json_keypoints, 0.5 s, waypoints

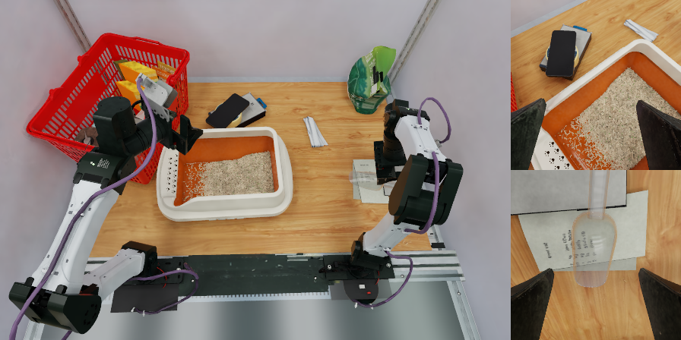R 277 -402 94, -7 -33 -94, -99 15 2, 88. L 293 167 325, 75 -61 -27, -63 -78 3, 88. Camera -182 22 934, 48 -3 -87, -3 -100 2
{"right": {"points": [286.1, -363.2, 207.4, 331.0, -410.4, 93.0, 224.0, -394.5, 95.7]}, "left": {"points": [203.2, 240.6, 356.8, 258.9, 125.5, 326.3, 326.5, 209.4, 323.4]}}

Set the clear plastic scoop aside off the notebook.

{"right": {"points": [289.6, -371.6, 172.7, 333.0, -423.1, 59.6, 227.7, -398.4, 59.6]}, "left": {"points": [203.2, 240.6, 356.9, 258.9, 125.5, 326.3, 326.5, 209.3, 323.5]}}
